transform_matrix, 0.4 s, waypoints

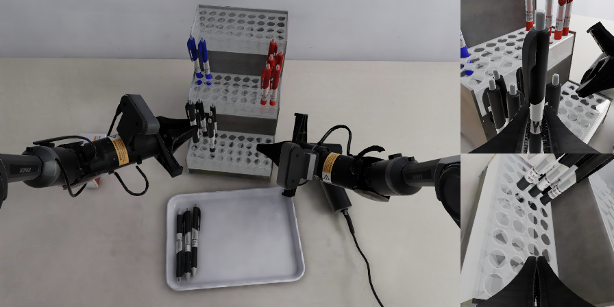R 423 -36 75, 45 80 -38, 74 -11 66, 0. L 417 110 149, 56 -78 -27, -82 -58 -3, 10. Camera 12 5 718, 52 4 -85, 4 -100 -2
right matrix: -0.490 0.744 0.454 0.423 0.585 -0.106 0.804 -0.036 0.647 0.660 -0.383 0.075; gripper: 0.000
left matrix: 0.132 -0.815 0.564 0.417 -0.238 -0.578 -0.780 0.110 0.962 -0.031 -0.270 0.149; gripper: 0.010

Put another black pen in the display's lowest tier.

right matrix: -0.473 0.761 0.443 0.419 0.597 -0.093 0.797 -0.038 0.648 0.642 -0.410 0.065
left matrix: 0.147 -0.817 0.557 0.421 -0.214 -0.576 -0.789 0.098 0.966 -0.003 -0.260 0.145; gripper: 0.000
